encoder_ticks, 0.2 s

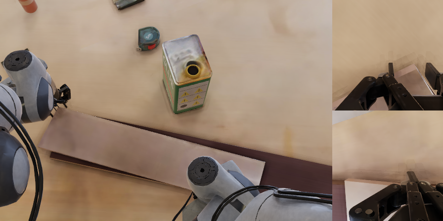R joints -21 -3 57 -167 -16 153 63, 246 -157 34, -6 -23 -97, 24 94 -24, 0. L joints -2 22 9 -133 -6 154 147, 521 381 33, 2 1 -100, 70 -72 0, 50. Camera 114 -7 1099, 37 2 -93, 5 -100 0
1804,2016,2694,150,1863,3792,2764,0,2029,2296,2155,537,1981,3804,3717,50

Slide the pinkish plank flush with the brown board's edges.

1796,1997,2679,138,1857,3803,2718,0,2019,2279,2152,507,1977,3805,3693,51
